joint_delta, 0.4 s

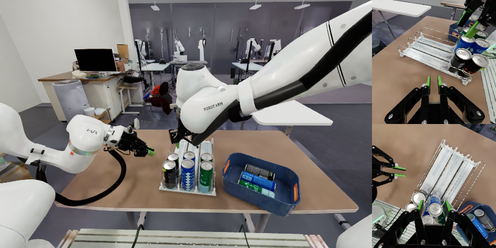R joints 15 -4 36 -123 -8 133 33, 392 29 179, 26 8 -96, 37 -93 2, 66. L joints -84 -47 76 -161 -19 170 84, 435 197 98, 25 -76 -60, -94 -34 5, 20. Camera -155 7 569, 88 3 -47, 3 -100 -1

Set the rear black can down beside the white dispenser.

R523574524588463435585501 L472444567532502424599499
